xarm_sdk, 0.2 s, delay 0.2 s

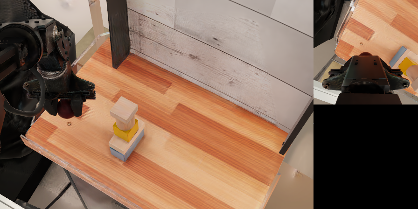R 231 126 84, -3 -1 -100, 49 -87 0, 31. Camera 29 -154 631, 43 25 -86, 50 -86 0
arm.set_servo_cartesian([231.2, 126.0, 84.4, -179.9, 1.7, 29.2])
arm.set_gripper_position(466)

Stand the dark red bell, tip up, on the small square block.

arm.set_servo_cartesian([243.6, 86.7, 158.5, -179.9, 0.2, 28.9])
arm.set_gripper_position(300)
